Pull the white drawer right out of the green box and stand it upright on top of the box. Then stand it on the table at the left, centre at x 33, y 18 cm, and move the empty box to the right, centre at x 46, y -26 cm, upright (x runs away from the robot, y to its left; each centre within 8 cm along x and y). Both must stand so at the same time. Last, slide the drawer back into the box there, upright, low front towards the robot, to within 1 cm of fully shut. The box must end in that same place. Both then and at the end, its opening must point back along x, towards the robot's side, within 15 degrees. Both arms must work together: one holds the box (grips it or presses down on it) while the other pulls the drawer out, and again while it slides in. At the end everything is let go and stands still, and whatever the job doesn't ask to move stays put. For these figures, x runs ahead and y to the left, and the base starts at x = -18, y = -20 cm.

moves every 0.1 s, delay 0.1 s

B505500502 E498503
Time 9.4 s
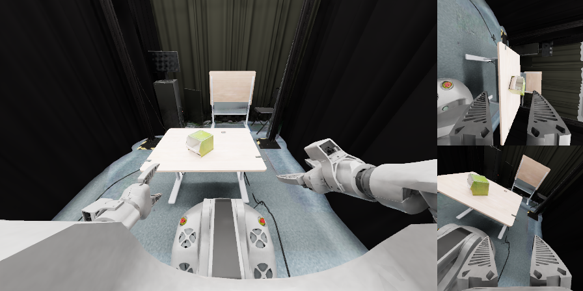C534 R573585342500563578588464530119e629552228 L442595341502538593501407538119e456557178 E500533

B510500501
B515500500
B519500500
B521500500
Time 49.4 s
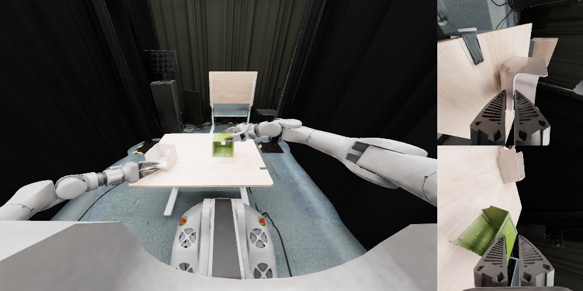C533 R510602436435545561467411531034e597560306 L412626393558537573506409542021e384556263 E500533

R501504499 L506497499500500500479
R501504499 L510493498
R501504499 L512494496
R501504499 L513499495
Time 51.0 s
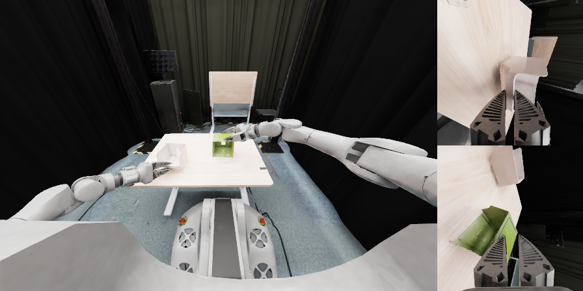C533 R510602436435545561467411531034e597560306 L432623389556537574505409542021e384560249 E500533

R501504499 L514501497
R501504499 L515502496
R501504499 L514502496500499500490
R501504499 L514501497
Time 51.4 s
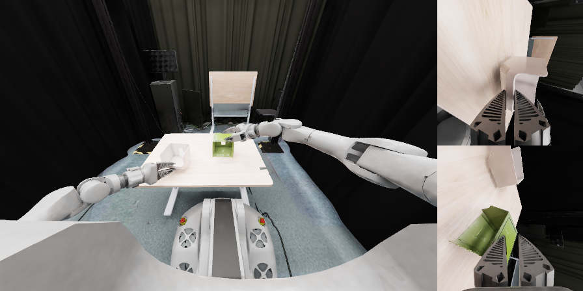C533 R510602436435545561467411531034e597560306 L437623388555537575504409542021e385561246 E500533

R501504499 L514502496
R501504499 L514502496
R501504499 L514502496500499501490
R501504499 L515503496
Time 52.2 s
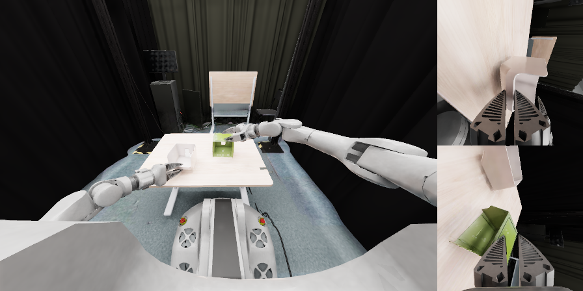C533 R510602436435545561467411531034e597560306 L449623386553536577502409542021e387566242 E500533

R501504499 L516502496500499501490
R501504499 L515502496e508511493
R501504499 L514502496
R501504499 L514501497
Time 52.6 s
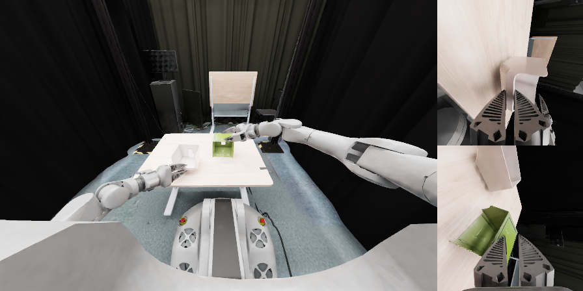C533 R510602436435545561467411531034e597560306 L455623385552537577502409542021e389569240 E500533

R501504499 L515501497
R501504499 L515501497500499500490
R501504499 L515501497
R501504499 L515502497
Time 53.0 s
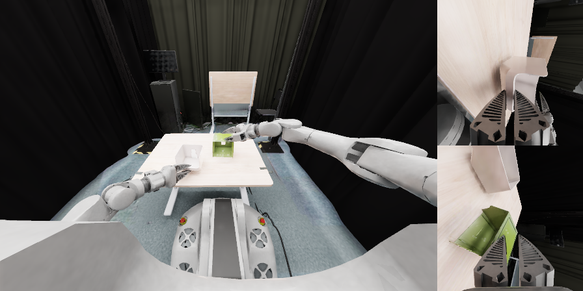C533 R510602436435545561467411531034e597560306 L461623384552536578502409542021e391571239 E500533

R501504499 L515501497
R501504499 L515500498500499501490
R501504499 L514500498
R501504499 L514499499
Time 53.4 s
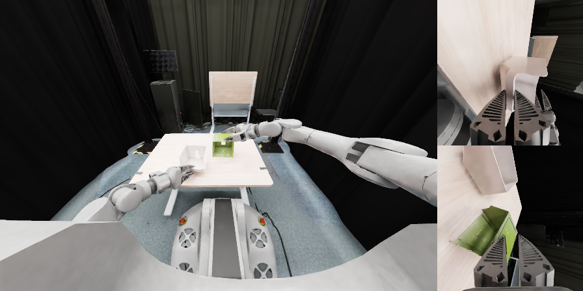C533 R510602436435545561467411531034e597560306 L467624383551537578502409542021e393574238 E500533

R501504499 L514500499
R501504499 L515499500501499500490
R501504499 L515498500
R501504499 L515498500
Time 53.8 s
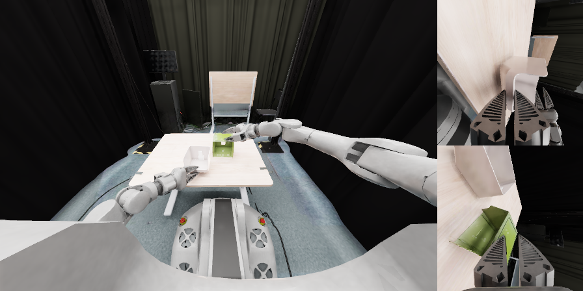C533 R510602436435545561467411531034e597560306 L473624382550537578501409542021e396576238 E500533

R501504499 L514498500
R501504499 L514498500
R501504499 L513498501
R501504499 L514498501e511510500
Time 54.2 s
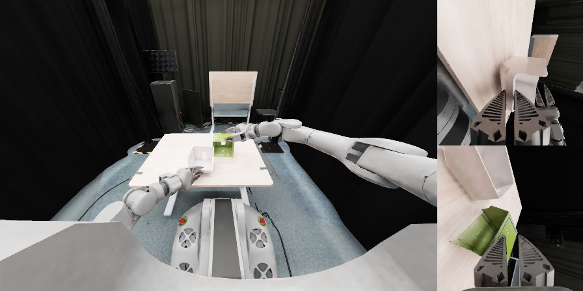C533 R510602436435545561467411531034e597560306 L478625381550537578501409542021e398579238 E500533

R501504499 L514498501e511511500
R501504499 L516497501
R501504499 L515498502
R501504499 L514498502
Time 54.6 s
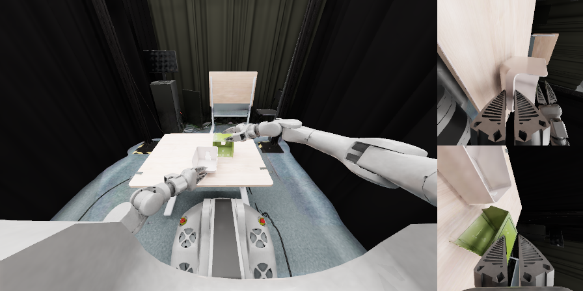C533 R510602436435545561467411531034e597560306 L485625381550537578501409542021e402582239 E500533

R501504499 L514497502
R501504499 L514497502
R501504499 L514497502
R501504499 L514498502
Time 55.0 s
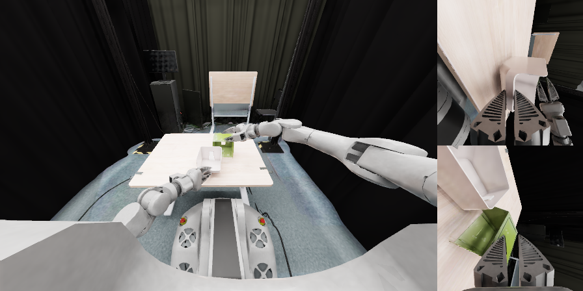C533 R510602436435545561467411531034e597560306 L490625381550537578501409542021e405585240 E500533

R501504499 L514498502
R501504499 L514498502
R501504499 L513497502
R501504499 L512497502
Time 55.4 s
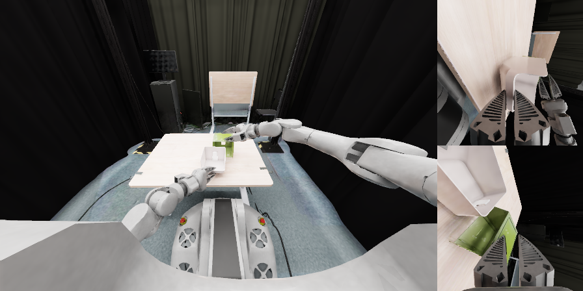C533 R510602436435545561467411531034e597560306 L496625381550537578501409542021e408587242 E500533

R501504499 L511497502
R501504499 L510498502
R501504499 L508498502
R501504499 L507498502
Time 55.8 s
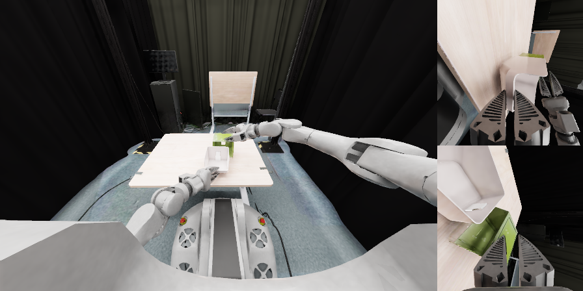C533 R510602436435545561467411531034e597560306 L500625381551536578501409542021e410589243 E500533

R501504499 L507499502
R501504499 L505499502
R501504499 L504500502
R501504499 L504500502e508504500
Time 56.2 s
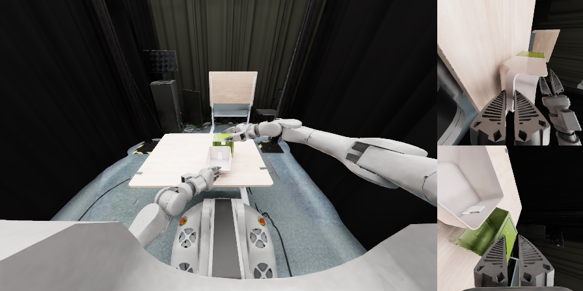C533 R510602436435545561467411531034e597560306 L503625381551536578501409542021e412590243 E500533

R501504499 L505500502e508504499
R501504499 L505499501
R501504499 L505500501
R501504499 L505500501
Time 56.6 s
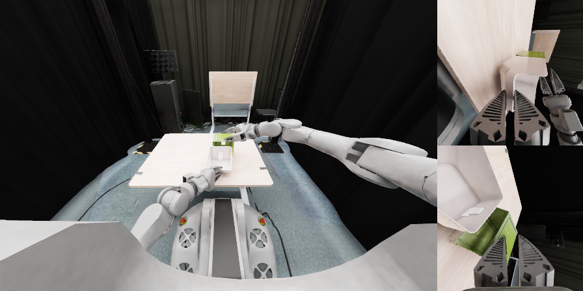C533 R510602436435545561467411531034e597560306 L505625381550536578501409542021e414591244 E500533

R501504499 L505500502
R501504499 L504500502
R501504499 L504500502
R501504499 L504500502
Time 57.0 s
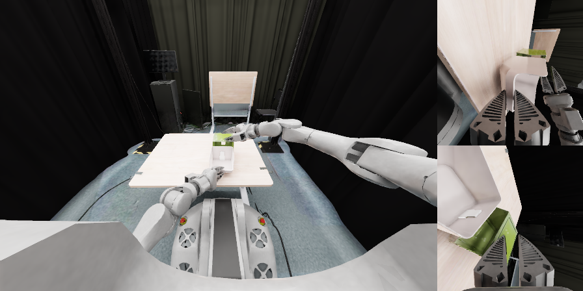C533 R510602436435545561467411531034e597560306 L507625382551536578501409542021e415592244 E500533

R501504499 L504500502
R501504499 L503500502
R501504499 L502500501
R501504499
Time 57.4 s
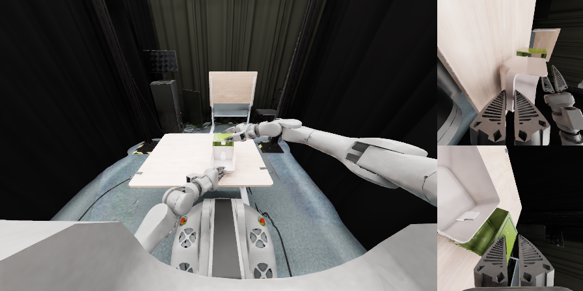C533 R510602436435545561467411531034e597560306 L509625382551536578501409542021e416592245 E500533

R501504499
R501504499
R501504499
R501504499
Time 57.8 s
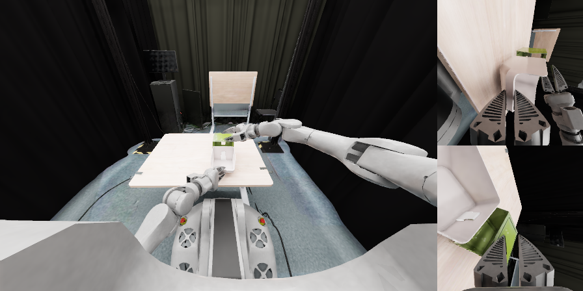C533 R510602436435545561467411531034e597560306 L508625382550536578501409541021e417592245 E500533

R501504499
R501504499
R501504499
R501504499
R501504499
R501504499
R501504499
R501504499 L499501506
R501504499 L498501512499499499490
R501504499 L499501511
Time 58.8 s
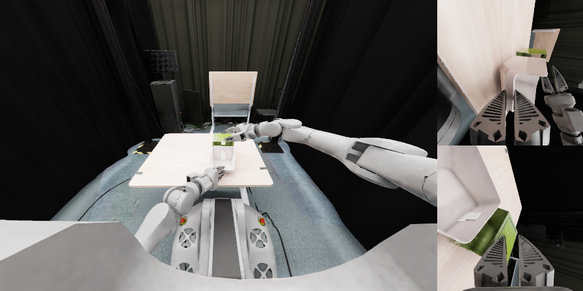C533 R510602436435545561467411531034e597560306 L508626383550537579501409541021e417593246 E500533

R501504499 L500499512
R501504499 L501500513
R501504499 L502499512
R501504499 L502499512
